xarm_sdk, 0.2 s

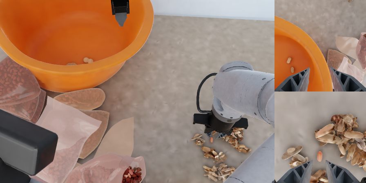R 451 -206 32, -1 0 -100, 31 -95 0, 17. L 470 90 353, 0 0 -100, -87 -49 0, 28. Camera 1 -166 856, 51 23 -83, 41 -91 0
right.set_servo_cartesian([451.4, -205.8, 31.7, 180.0, 0.4, 18.0])
right.set_gripper_position(173)
left.set_servo_cartesian([470.5, 90.2, 353.5, 179.9, -0.2, -60.4])
left.set_gripper_position(290)

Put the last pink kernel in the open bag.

right.set_servo_cartesian([451.6, -206.8, 20.6, 180.0, 0.4, 18.0])
right.set_gripper_position(176)
left.set_servo_cartesian([470.5, 90.4, 353.7, 180.0, -0.2, -60.4])
left.set_gripper_position(298)
